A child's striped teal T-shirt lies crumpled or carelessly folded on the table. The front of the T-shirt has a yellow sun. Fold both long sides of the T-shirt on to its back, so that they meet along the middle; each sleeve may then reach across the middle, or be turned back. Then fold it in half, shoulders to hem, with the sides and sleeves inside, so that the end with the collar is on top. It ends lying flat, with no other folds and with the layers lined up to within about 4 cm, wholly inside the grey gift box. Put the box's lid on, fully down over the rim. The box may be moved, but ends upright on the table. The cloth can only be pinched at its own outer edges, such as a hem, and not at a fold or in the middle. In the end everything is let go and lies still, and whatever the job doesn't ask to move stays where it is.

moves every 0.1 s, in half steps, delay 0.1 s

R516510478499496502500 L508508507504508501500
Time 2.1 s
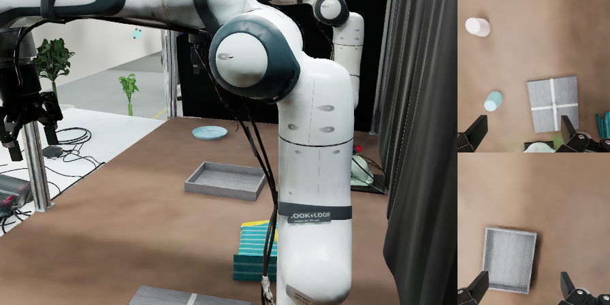C521 R470592681499600500516500599088e590527664 L407584445512599493535502594088e512529412

R534522454497492501500 L517516512510516503500
R545528439497490503500 L525520514511520504500
R527516467499494502500 L517512505507512504500
R524516472499494502494 L513512506505510504492
R530522459497492501494 L515516511510516503492
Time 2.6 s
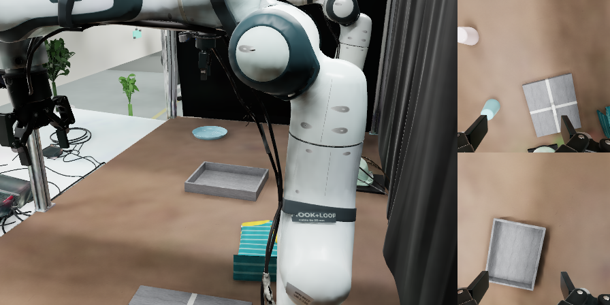C521 R477596672498600499509502600086e599526662 L411588448509600498548497588086e518527411

R542528440497490503500 L522520516511518504495
R528514465499494504500 L515510507508510502500
R526516471499494502500 L515512507506512502500
R529522461497492501500 L515516511508518502500
R542530442497490503500 L522522516511518504500
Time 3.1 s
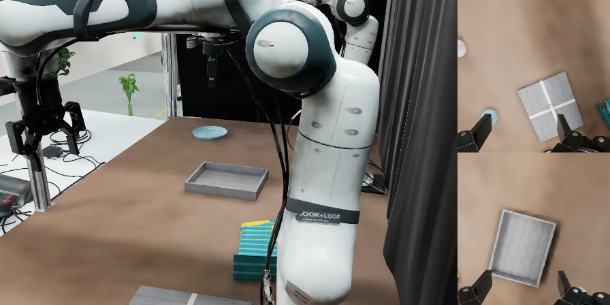C521 R484601662497600497502503600082e606526661 L415591450508600504559492581081e523526410

R528514465499496504500 L517510507507510504500
R526514471497496501494 L515510507507510504492
R530520459497492501494 L517514512510516503492
R542530442497488503500 L522522516511520504495
R528516465499494504500 L513512506508512502500
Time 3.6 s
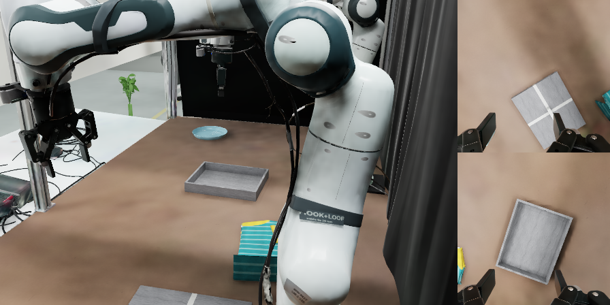C521 R494607648496600495493505600075e615526661 L420596454506599512571488569073e529526409

R526514471497496501500 L514510509506510502500
R530520459497492501500 L517514512508516502500
R542528440497490501500 L522520516511520504500
R526516464499494504500 L515512507507510504500
R524514472497494501495 L515510507508510502493
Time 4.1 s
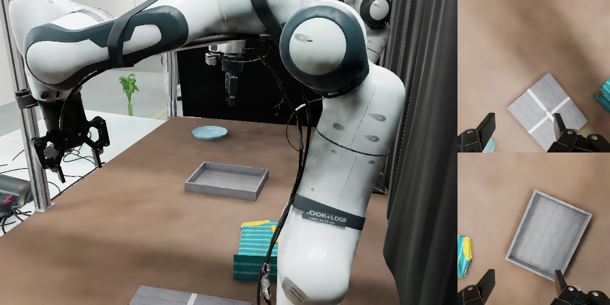C521 R502612638495600493487506599075e623527661 L423600456506598517579485559073e534526408

R530520459497492501495 L517514514510516503493
R544528441497490503500 L522520516511520504494
R528516465499496504500 L513512506507510504500
R526516472497496501500 L514510509508510502500
R527520460497492501500 L517514512510516503500
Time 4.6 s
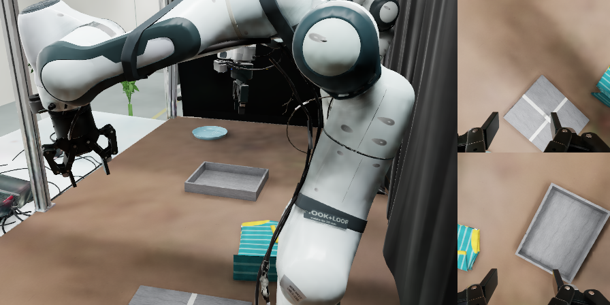C521 R509617629494599491481508598070e629529662 L427603459506597523587483547066e538526407

R542528440497488503500 L522520516511520504500
R528516465497494503500 L515510507507510504500
R526514471497496501494 L517508507506510502493
R527520460497492501494 L517514512508516502493
R542530440497490501500 L522522516511520504495
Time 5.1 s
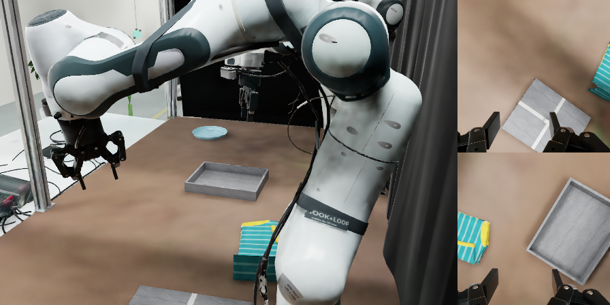C521 R517622617495599488473510596064e632530663 L432607462508595529593482533058e540526406

R526518466 L512512508507510504500
R524514472497496501500 L517508507508510502500
R530518459497492503500 L519510512510516503500
R544528441497488503500 L523520514512520502500
R527516467499494504500 L512512508508510502500
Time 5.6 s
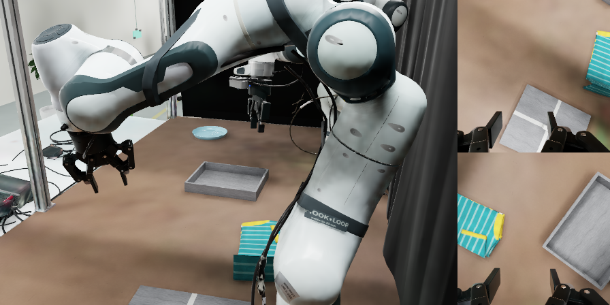C521 R526628605493599486465511593064e634531664 L436611465510593535597483517058e542526404

R522514469497496501494 L513510511508510502493
R530518459497492501494 L519512512509516505493
R544530441497490501500 L523520514511520504495
R524518466 L512512508508510502500
R520516469497496501500 L512510508506510502500
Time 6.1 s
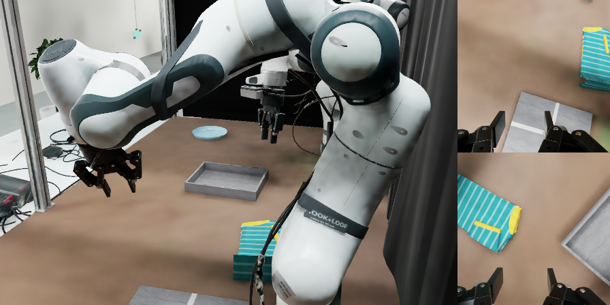C521 R534633596493599484460512591058e635531666 L440614468513590541599484505051e543526403

R528520459497492501500 L517512512507516504500
R542530440497488503500 L524518516511520504500
R524518466497494501500 L512510508508510502500
R522516469497496501495 L512510508508510502492
R530520459497492501495 L517512512510516503492
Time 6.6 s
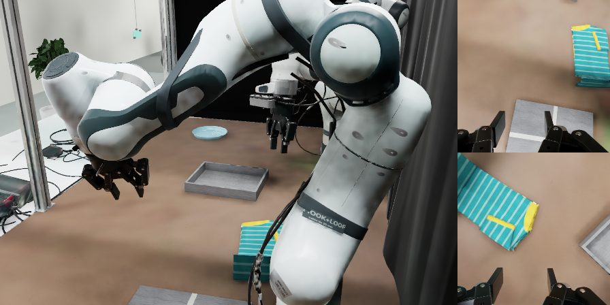C521 R540637587493598482454513588057e634531666 L444617471516588544599487491049e543526402

R541526444497490501500 L523518514511518504495
R524518466 L512512508508510502500
R514512475497496501500 L510508507506508502500
R517512474 L510506507506510502500
R522514471497496501500 L510510507506510502500
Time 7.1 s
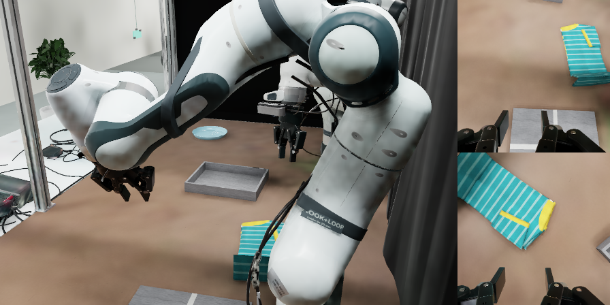C521 R547642576493598480448514585053e631530665 L448621473520586548597490478043e542526401

R515512480500496500500 L506508506504508501500
R509508484 L504506506
R509506484498498499500 L503504503504504501500
R509506486497498501500 L505504504
R510506488 L505504504504504501500
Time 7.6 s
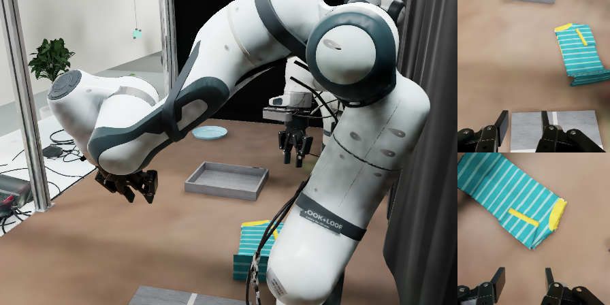C521 R550644573494598479447514583053e629529664 L449622474521585549596491473043e542526401

R508508488 L505504504
R506506487500498500500 L503502503502504501500
R505504491
R501500496
hold
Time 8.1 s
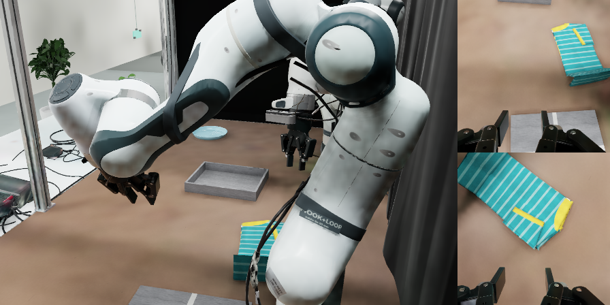C521 R552645570494598479445514582053e628529663 L450623475522584549595492470043e542526401

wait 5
R498506499501484503495
R496510499501466503495
R495516496501462503495
R493514496503462503500
R495514496503462503500
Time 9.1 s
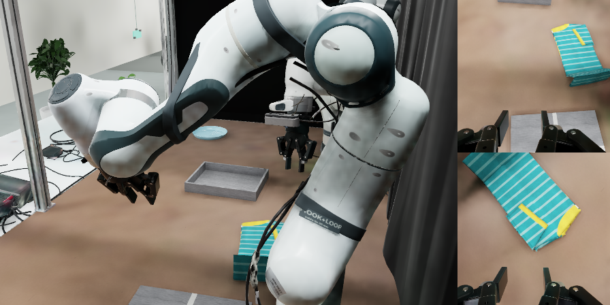C521 R551648570496598480425511565046e623527662 L450623475522584549595492470043e541526401

R497512497503462503500
R494514498504464501500
R495512496503464503500
R495512496503462503495
R494514498503462503495
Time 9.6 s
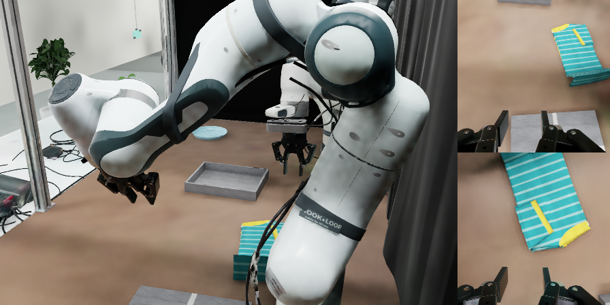C521 R550651570500598482406506535045e616526659 L450623475522584549595492470043e541526401

R495514496504462501495
R495514496504462501500
R494512498503462503500
R496514499503462503500
R495512496503464503500
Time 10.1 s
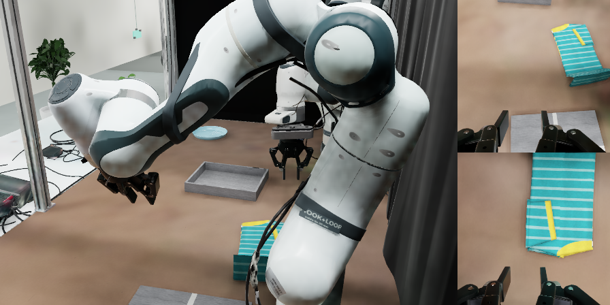C521 R549654570503599486400503499040e610526657 L450623475522584549595492470043e541526401

R493514496503464503500
R494514498503462503495
R496514499504462501495
R494512498503462503495
R495512496503462503500
